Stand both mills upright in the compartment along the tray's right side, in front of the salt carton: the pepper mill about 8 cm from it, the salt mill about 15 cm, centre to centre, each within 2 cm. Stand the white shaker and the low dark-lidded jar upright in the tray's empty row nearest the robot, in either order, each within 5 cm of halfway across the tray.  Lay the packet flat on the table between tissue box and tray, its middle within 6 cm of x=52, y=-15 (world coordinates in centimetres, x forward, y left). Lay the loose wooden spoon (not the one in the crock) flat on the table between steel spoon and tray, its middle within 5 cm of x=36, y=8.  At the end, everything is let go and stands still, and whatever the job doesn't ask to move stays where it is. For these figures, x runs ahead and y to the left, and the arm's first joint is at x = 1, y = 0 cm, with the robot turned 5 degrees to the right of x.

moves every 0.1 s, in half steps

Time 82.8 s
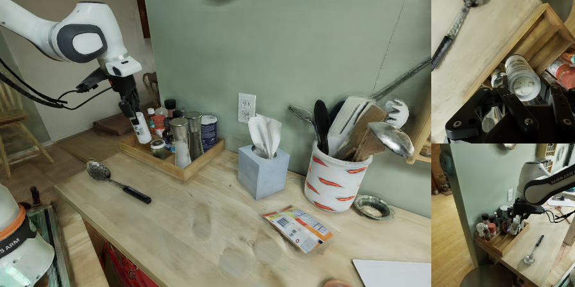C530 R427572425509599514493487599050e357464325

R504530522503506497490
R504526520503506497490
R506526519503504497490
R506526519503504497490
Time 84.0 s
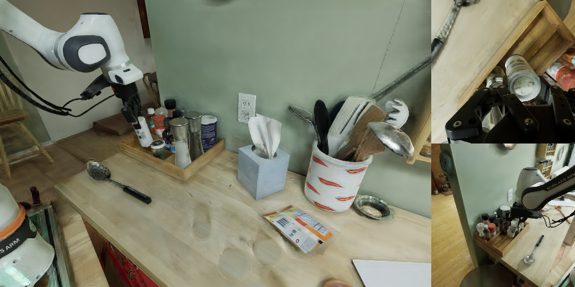C530 R427577428510598515494486599050e360463329

R506504500
R506502498
R504500499
hold
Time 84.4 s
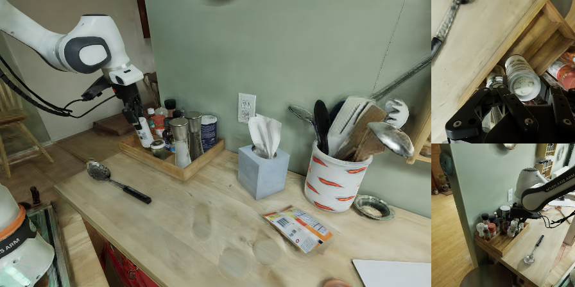C530 R427578428511598515495486599050e360463330

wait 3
R497502503
R496506507
R496506507
R498512507
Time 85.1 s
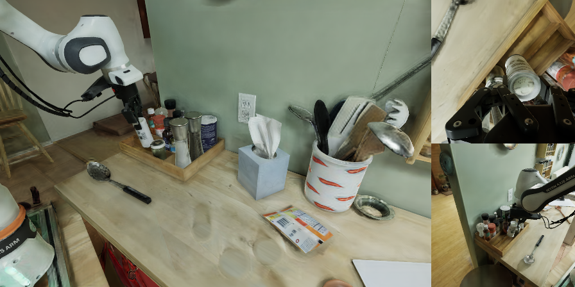C530 R427578429511598515495486599050e361463330

R500516506
R501518504
R500520500
R496520495
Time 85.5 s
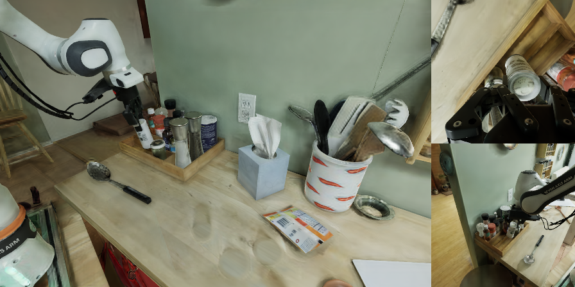C530 R427580429511598515495486599050e362463331

R496516493
R495516491
R493516492499500502490
R494514493
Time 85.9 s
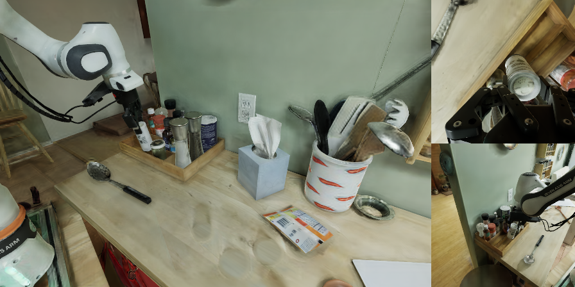C530 R426583428510598514495486599050e362463332

R498516499495500506490
R501518502493500506490
R502520506490500507490
R505518511488500510490
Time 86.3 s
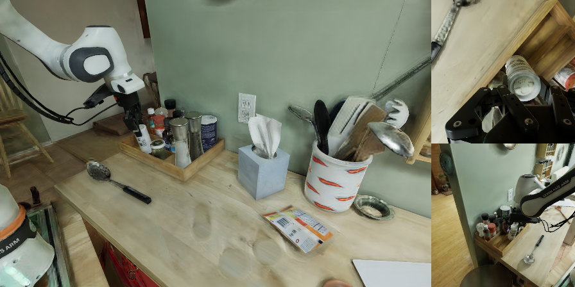C530 R426585428509599512495489599050e364463334

R504516513488500510490
R506516515487500512490
R503512512490500509490
R503512510490500509490
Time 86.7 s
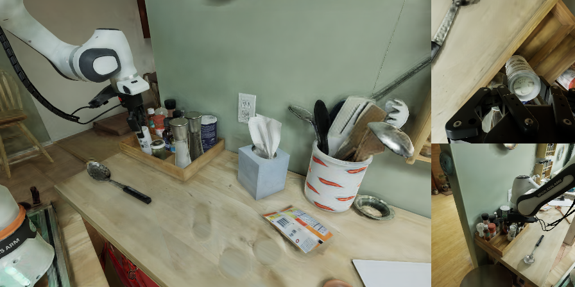C530 R427588429506599508495492600050e368463338

R500514508490500509490
R500514508488500510490
R502516508488500510490
R502516508488500510490
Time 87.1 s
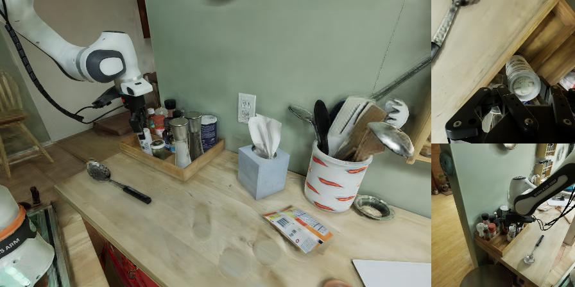C530 R428590430504600504495496600050e372463341

R502516508488502510490
R502514508488502510490
R500508506492500509490
R499504504493500506490
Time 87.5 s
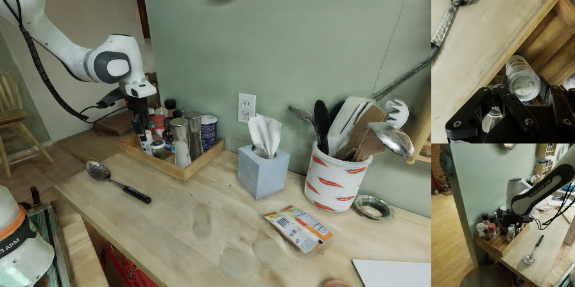C530 R428592431501600501496499600050e376464344

R498500501495500506490
R498498499495500504490
R495498497495500504490
R495498497495500504490
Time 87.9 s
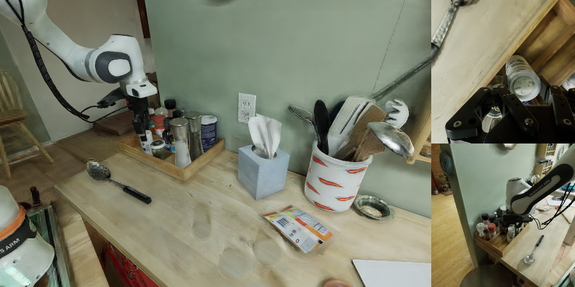C530 R428592431501600501496499600050e376464344

R498498499
hold
hold
hold
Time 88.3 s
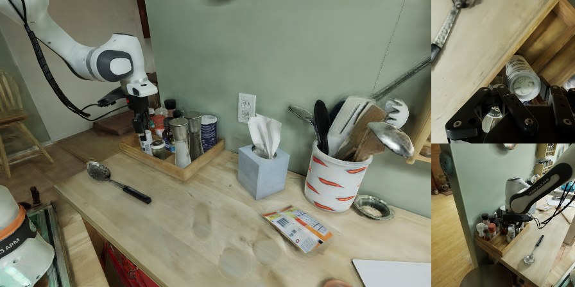C530 R428592431499600499496501600050e377464344

hold
hold
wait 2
R500498500500500500514
R500498500500500500514
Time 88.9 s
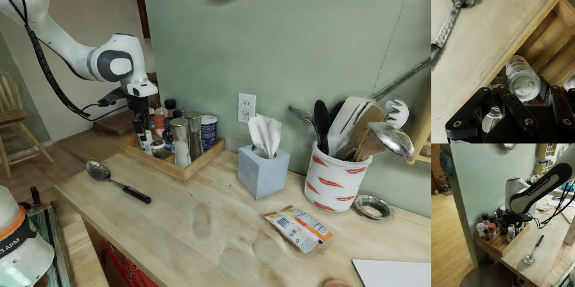C530 R428592431499600499496501600052e377464345

R500498500500500500514
R500500500500500500509
hold
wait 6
R502474491
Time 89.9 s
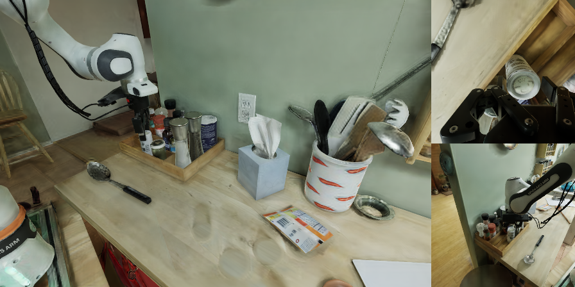C530 R428592431499600499496501600064e376464344

R504446486
R515420465
R524400445
R530410425
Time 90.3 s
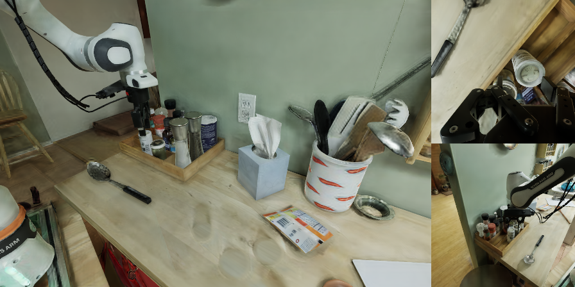C530 R431583426500600497497503600064e372463340

R529426414506498500500
R528444409507496502500
R514464427505496503500
R516476427505496503500
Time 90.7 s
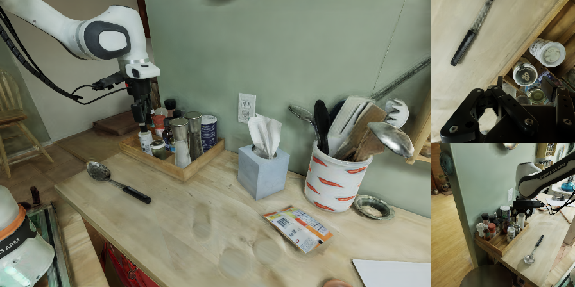C530 R437575415501600496498504600064e365463333

R520482425507496502500
R528484417507496502500
R521486429507496502500
R525488428507496502500
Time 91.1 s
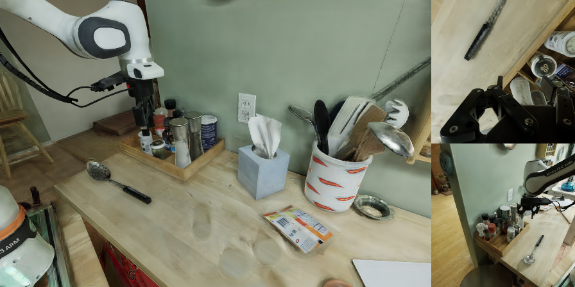C530 R442573404500600497499503600064e362463329

R529492427505496503500
R535496419504494501500
R530496431504494501500
R534500430504494499500
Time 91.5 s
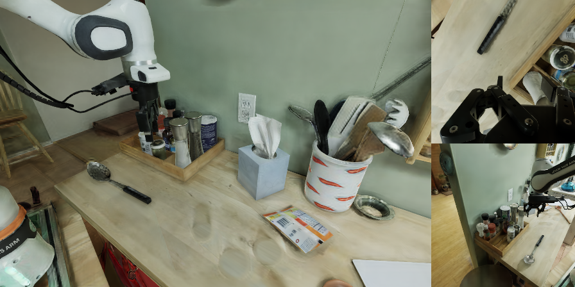C530 R448573394499600498499502600064e360464327

R536502429504494499500
R544506421504494499500
R536506436504494499500
R539508435506494498500
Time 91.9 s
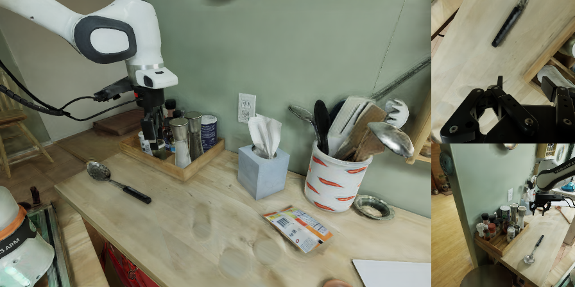C530 R454574383498600497499503600064e360464326

R544510435505494496500
R552514429505494496500
R544514444505496496500
R548518442505496496500
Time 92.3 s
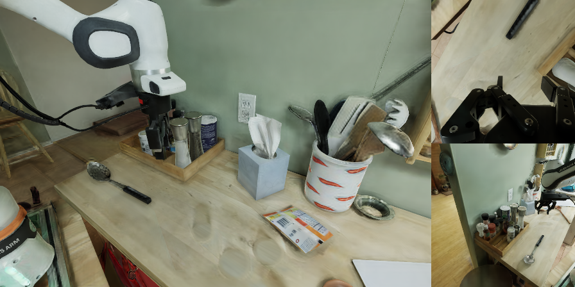C530 R459575374498600497500503600064e361463326

R552520441503494497500
R560522433503494497500
R553520445504494499500
R557518444504494499500
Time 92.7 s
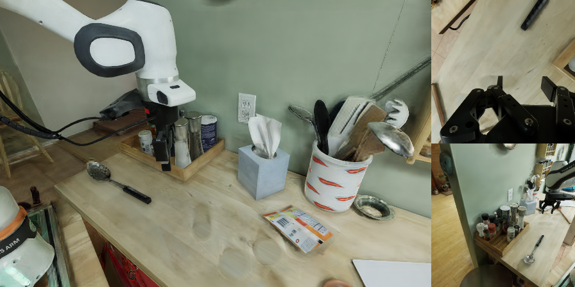C530 R465577363498600497501503600064e364463326

R563516444503494497500
R571516436503494497500
R562514447503494497500
R565516444503494497500
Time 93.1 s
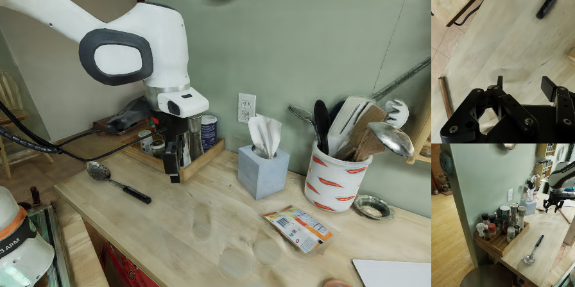C530 R472579354498600498501502600064e369463327

R569518443503494497500
R575518435503494497500
R566516446503494497500
R567518443
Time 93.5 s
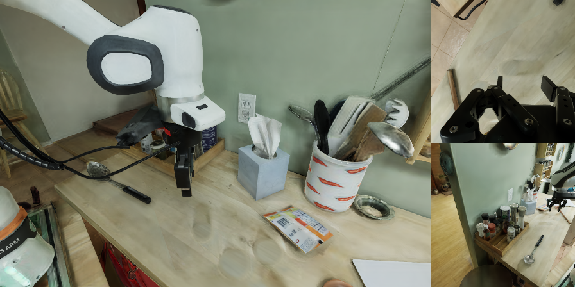C530 R480581344498600499501501600064e375462328

R570518440
R577520434501496498500
R567516445
R569518445
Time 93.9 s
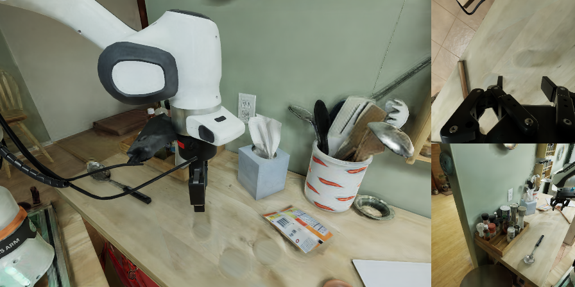C530 R487583335498600498501502600064e382463329

R573520443503496497500
R580522437503496497500
R569520449505496496500
R572522448505496496500
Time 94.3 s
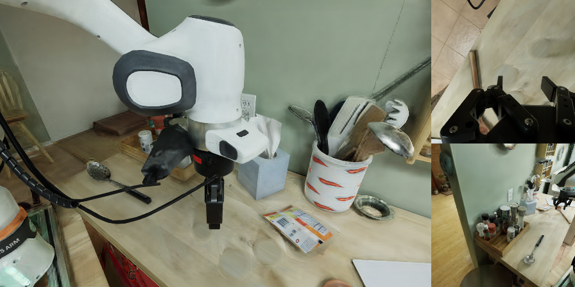C530 R495585326497600497501503600064e390464330

R579522448505496496500
R585524440505496494500
R575520449503496495500
R577524449503496495500
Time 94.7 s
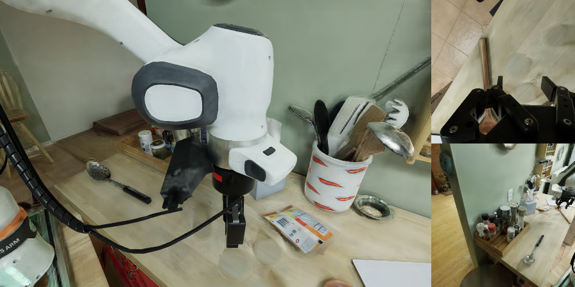C530 R503588318498600498501502600064e399467331

R581526448503496497500
R590528443503496497500
R577524451503496497500
R575528451
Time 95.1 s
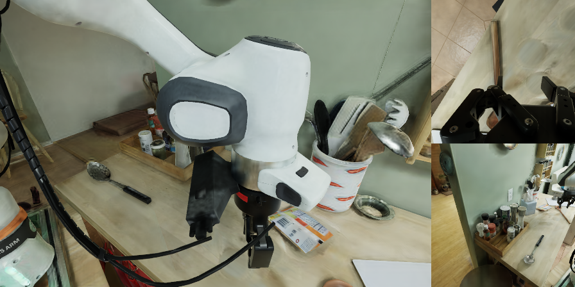C530 R512591310498600498502502600064e408471332

R570530455
R567528458
R562524461
R553520468
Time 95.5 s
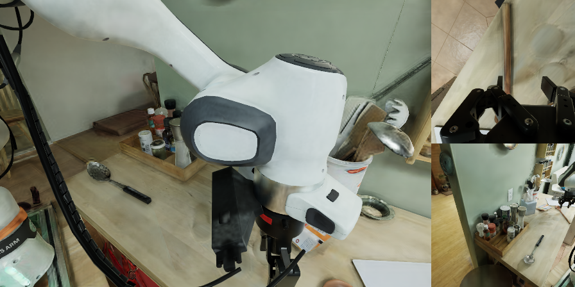C530 R519595304498600498502502600064e416475332

R543520477
R535518486
R528518490503496497500
R527516492503496497500
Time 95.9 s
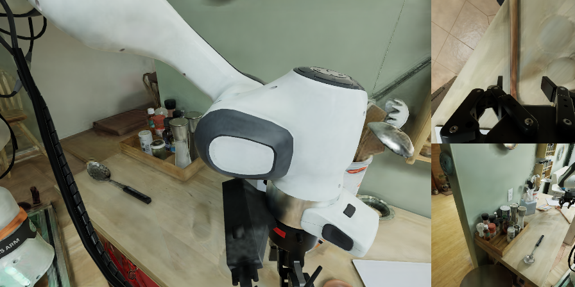C530 R522598301498600498502502600064e421478332

R525516493503496497500
R525516493503496497500
R525516493503496497500
R524512495505496496500
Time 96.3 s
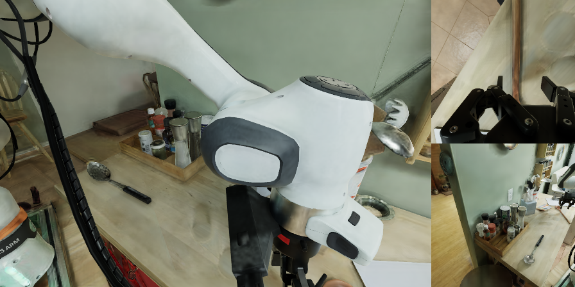C530 R523600300497600498502503600064e423479332

R522506496505496494500
R518502499505494494500
R517500501503494495500
R517500501503496495500
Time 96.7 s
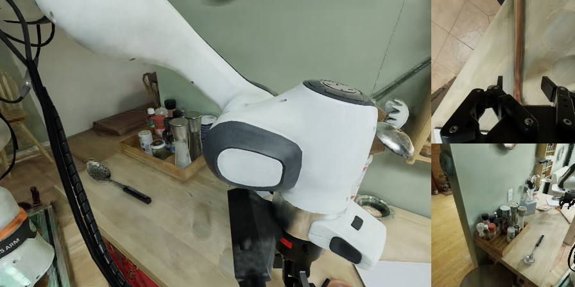C530 R524600300497600498502502600064e424480331

R517500501503496495500
R515500502503496495500
R510502499
R508502498
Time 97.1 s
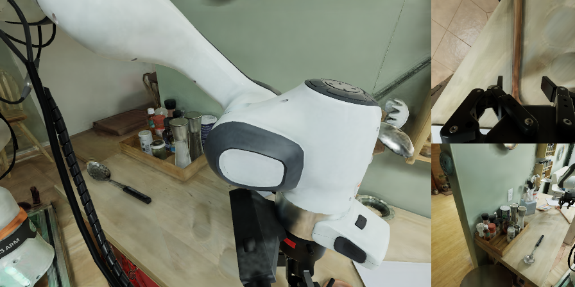C530 R525600300499600499500501600064e424480331

R503502497
hold
hold
hold
hold
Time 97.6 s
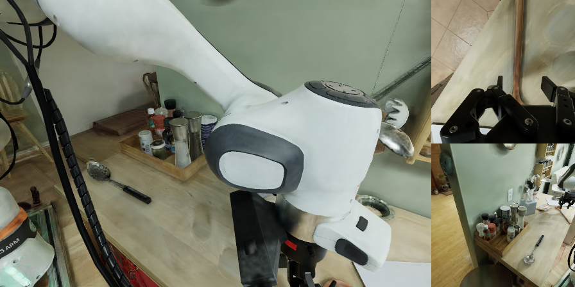C530 R526600300499600499500501600064e424481331

R500518500500500500481
R500538500500500500481
R500552500500500500483
R498558501501500502493
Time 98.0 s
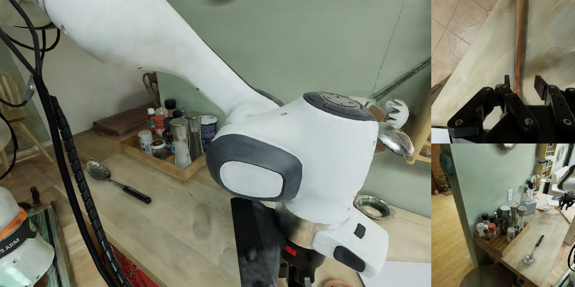C530 R526605300500600499500501600044e426482331

R498554501
R498538501
R501528502
R501520502
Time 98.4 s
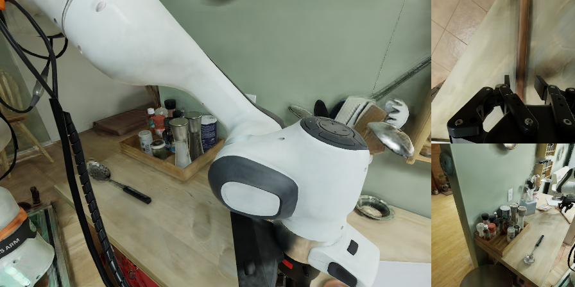C530 R526611299499600499500501600044e429485332

R501518502
R501518502
R501520502
R501520502
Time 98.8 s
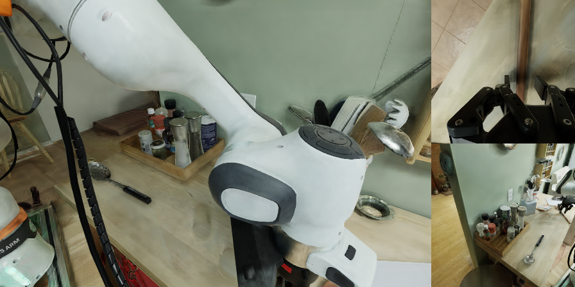C530 R526614300499600499500501600044e430486331

R501516502
R501510502
R501504502
hold
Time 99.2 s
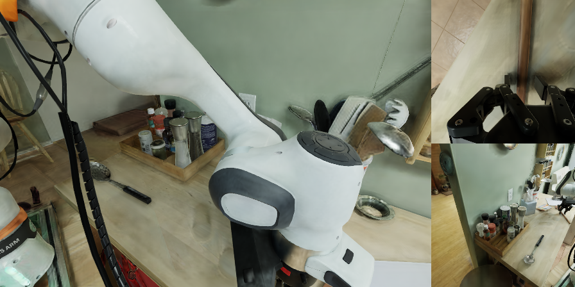C530 R526615300499600499500501600044e431487331

hold
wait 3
R500500500500498500460
R500500500500498500460
R500500500500500500460
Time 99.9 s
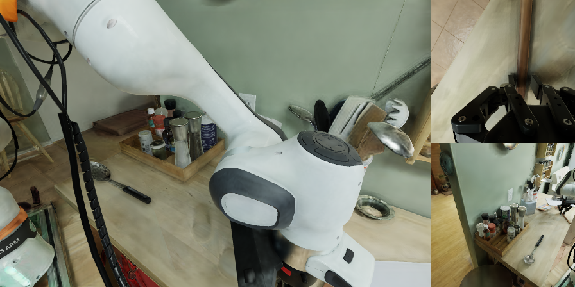C530 R526616300499600499499501600028e431487331

R498500501500500500467
R498500501500500500477
R498500501500500500484
R498500501500500500484
R498500501500500500484
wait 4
R497470503
R493440506
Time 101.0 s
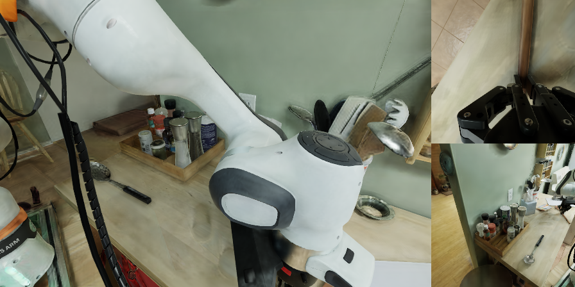C530 R526615300499600499499501600015e430486331

R478410519500502500490
R461386530500506500490
R429382550499510502490
R402390566497514505490
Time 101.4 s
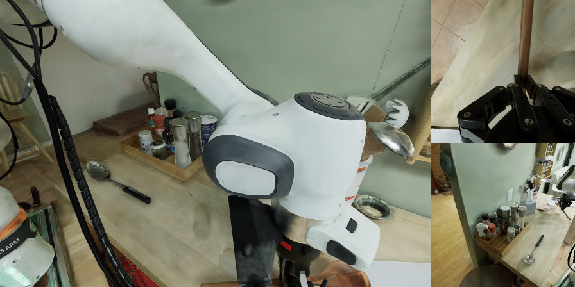C530 R525602304502600500500500600015e423480332

R388416574498514507490
R384438575498514507490
R386456568497514505490
R409470545497512505490
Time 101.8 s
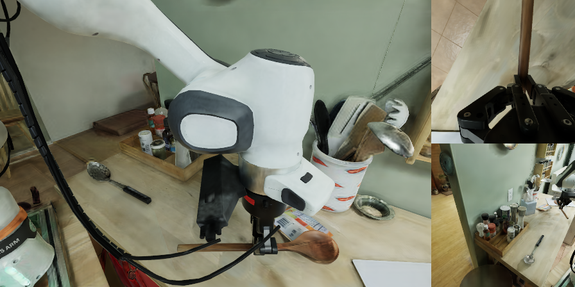C530 R513593315500600501505499600015e410471333

R415474543497514503490
R417476545497514503490
R411476553496516501490
R427480544498512501490
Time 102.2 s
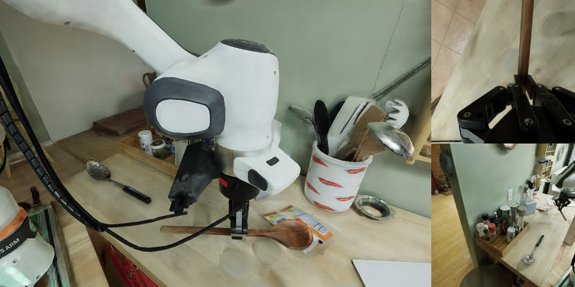C530 R504591322499600500511500599015e401467332

R426480548498514499490
R425480551498514499490
R418482561496516499490
R433484549498512499490
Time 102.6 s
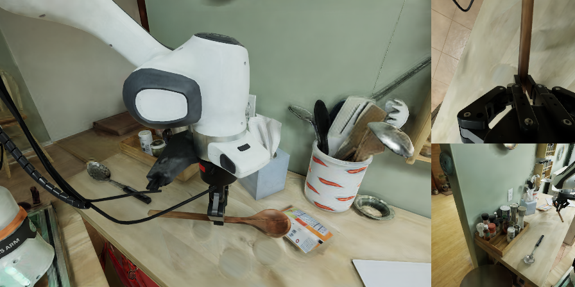C530 R495590330498600500516500599015e393465331

R432488553498514499490
R430490553498514499490
R422494562498516499490
R437494549497514497490
